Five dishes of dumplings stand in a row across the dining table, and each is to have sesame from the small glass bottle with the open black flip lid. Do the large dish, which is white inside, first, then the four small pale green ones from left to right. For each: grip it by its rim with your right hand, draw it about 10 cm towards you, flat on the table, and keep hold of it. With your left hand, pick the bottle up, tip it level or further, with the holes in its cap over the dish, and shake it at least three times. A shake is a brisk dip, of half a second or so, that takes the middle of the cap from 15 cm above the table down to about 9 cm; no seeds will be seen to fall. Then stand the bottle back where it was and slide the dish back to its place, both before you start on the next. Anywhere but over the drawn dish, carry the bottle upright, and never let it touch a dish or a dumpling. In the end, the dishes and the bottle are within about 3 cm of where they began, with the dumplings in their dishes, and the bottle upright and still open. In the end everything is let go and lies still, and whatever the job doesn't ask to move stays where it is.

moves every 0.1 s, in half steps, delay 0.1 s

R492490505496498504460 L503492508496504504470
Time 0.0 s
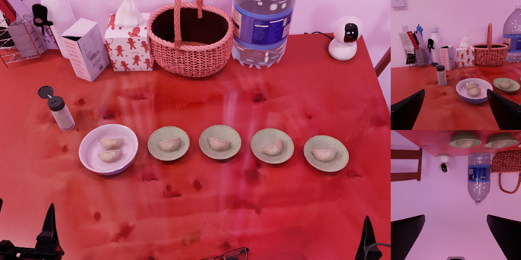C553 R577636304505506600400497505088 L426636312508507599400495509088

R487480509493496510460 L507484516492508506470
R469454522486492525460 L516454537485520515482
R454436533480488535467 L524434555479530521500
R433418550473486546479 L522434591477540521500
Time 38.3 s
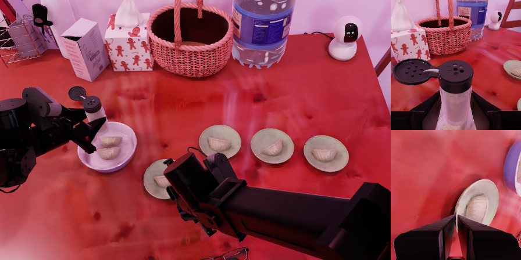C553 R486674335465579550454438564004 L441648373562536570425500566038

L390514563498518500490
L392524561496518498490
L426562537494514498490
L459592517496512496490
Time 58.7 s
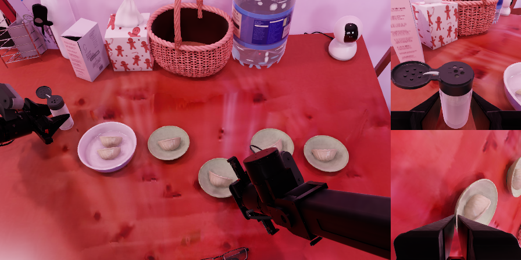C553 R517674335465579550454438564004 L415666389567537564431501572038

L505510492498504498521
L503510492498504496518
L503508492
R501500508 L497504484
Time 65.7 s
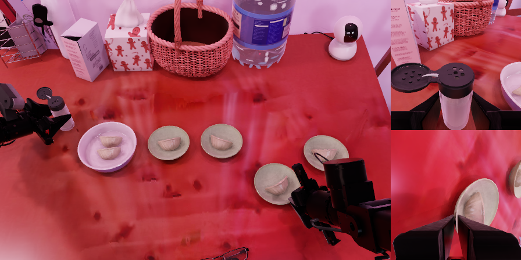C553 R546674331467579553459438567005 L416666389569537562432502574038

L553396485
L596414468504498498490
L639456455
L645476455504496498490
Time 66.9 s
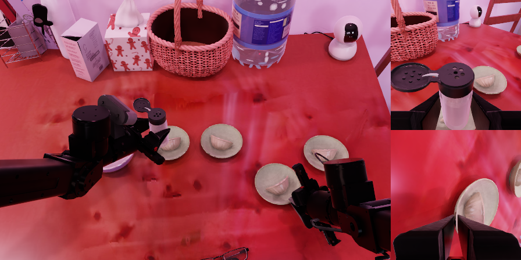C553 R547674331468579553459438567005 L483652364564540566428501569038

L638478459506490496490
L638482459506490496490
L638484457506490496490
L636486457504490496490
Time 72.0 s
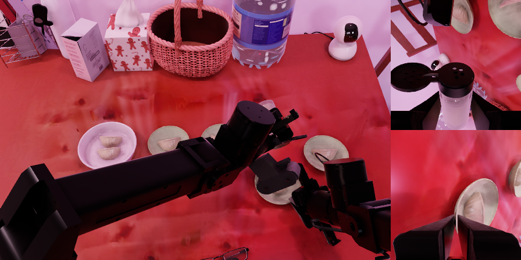C553 R547674331468579553459438567005 L538634356553544572566425497038

L496582494495502508490
L496638494493502508490
L498636496494502506490
L502528500
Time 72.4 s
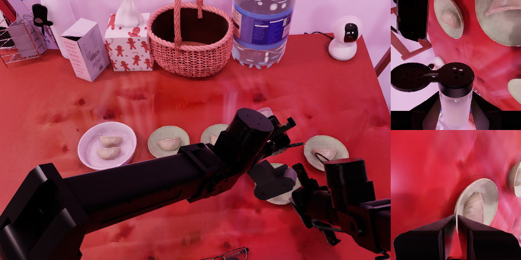C553 R547674331468579553459438567005 L537649355552548571569428499038

L504440502
L504392502
L502390500
L492460495487492489490
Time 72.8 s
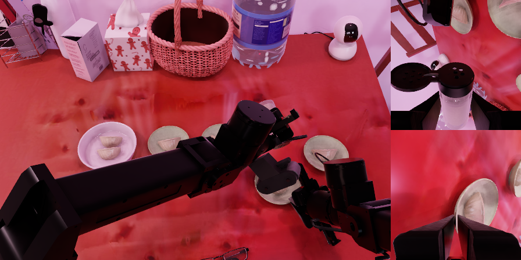C553 R547674331468579553459438567005 L538638356553545572567426498038

L484514493474484476490
L480544493457468451490
L480542493445458429490
L485530491442452413490
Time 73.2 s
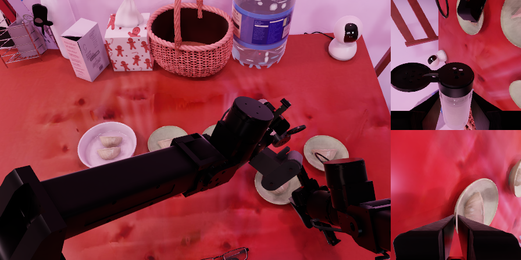C553 R547674331468579553459438567005 L536639354552547571550416519038

L489528489442452410490
L497528484440452410490
L501528482440452408490
L509524477440454408490
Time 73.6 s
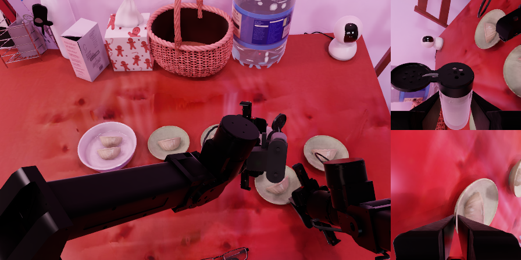C553 R547674331468579553459438567005 L533645352554544572492418556038

L514522475440456408490
L519518477438456408490
L521520479436456410490
L517518483447466427490
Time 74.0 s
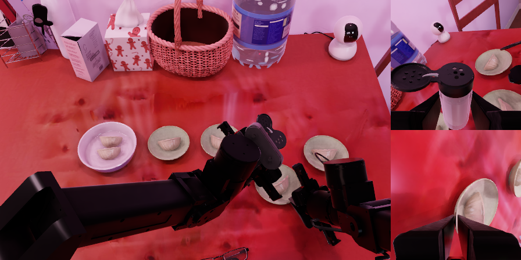C553 R547674331468579553459438567005 L535647348557539573438462569038

L513512487458474443490
L506508494476484467490
L502510498489492487490
L500512500
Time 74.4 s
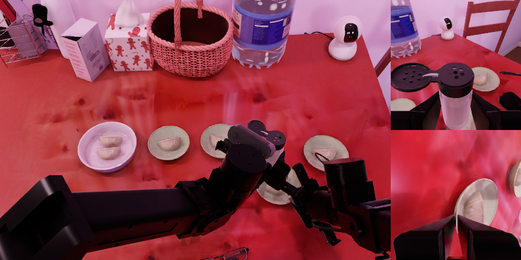C553 R547674331468579553459438567005 L538648346558536573422500562038

L498512500
L498512500
L498510500
L498508500
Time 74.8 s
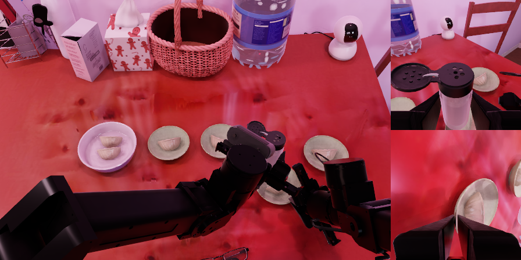C553 R547674331468579553459438567005 L537648346558536573422500562038

L498506500
L500504500
hold
hold
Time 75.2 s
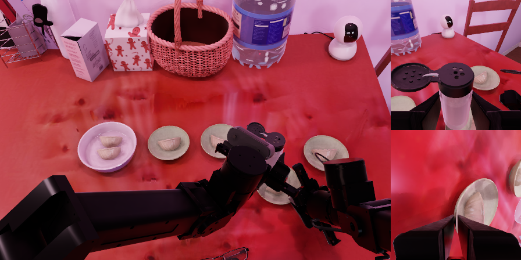C553 R547674331468579553459438567005 L537649346558537573422500562038

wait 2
L488500505
L475500510
L445498518500504500490
L420486531502506496490
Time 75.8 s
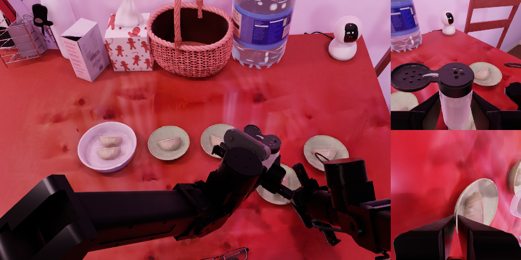C553 R547674331468579553459438567005 L533652346558539572422500562038

L391482543504506496490
L377484546504508498490
L369486544504510500490
L369484544504510498490
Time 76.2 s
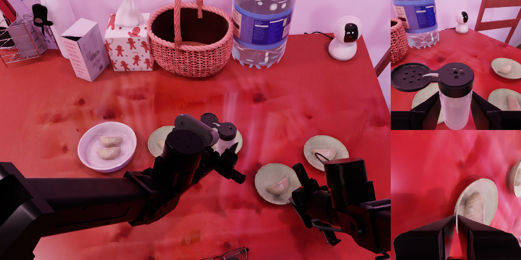C553 R547674331468579553459438567005 L508651356559538571422501563038

L370486542504512498490
L372486542504512498490
L372488540504512500490
L372490538504514500490
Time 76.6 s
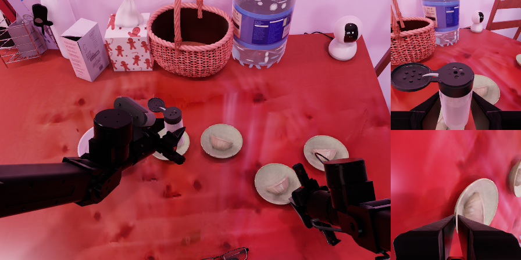C553 R547674331468579553459438567005 L484649365561537570424502565038

L370494538502514500490
L370494538502514500490
L372498538500514502490
L374500536500514502490
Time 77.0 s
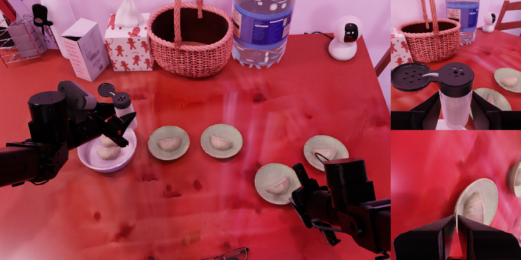C553 R547674331468579553459438567005 L457648375563536569426501567038

L374500536500514500490
L374502536498514498490
L378514534498514498490
L384526529498514498490
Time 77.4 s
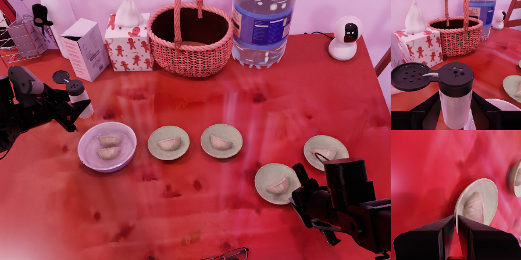C553 R547674331468579553459438567005 L430648385565536567428500570038

L427562515498514498490
L464590502498512498490
L500586494498510496490
L510560493502508496490
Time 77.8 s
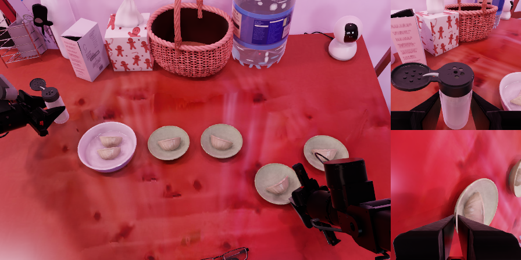C553 R547674331468579553459438567005 L414662389566538564430502571038

L510524497506508498490
L510514495504506496490
L506512494500504498521
L505512492498504496521
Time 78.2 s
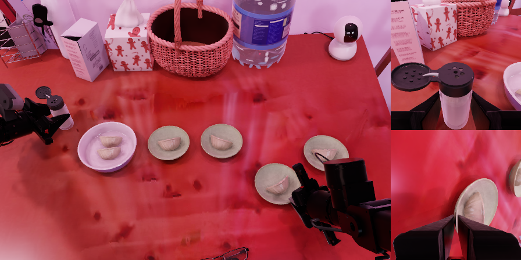C553 R547674331468579553459438567005 L415666389568536564431499573039

L505512492496502496518
L505508492
R501502508 L499502486
R499502518 L491500479
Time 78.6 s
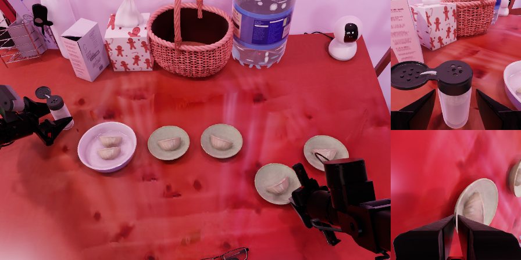C553 R547674331468579553459438567005 L415667389568536564431499573057

R501502542 L482490469
R502500558 L470480464
R502500570 L474480466
R501502572 L482486469
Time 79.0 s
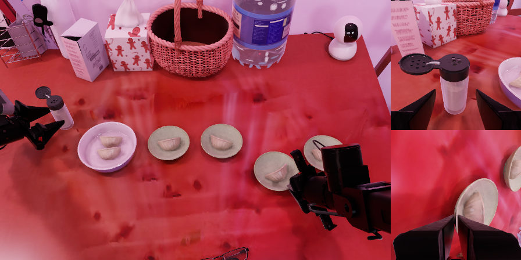C553 R547674342469578554460438567005 L409665384568536564431500572057

R500504570 L495494480
R500506564 L505496490
R499508544 L508496494
R500508526 L508496494
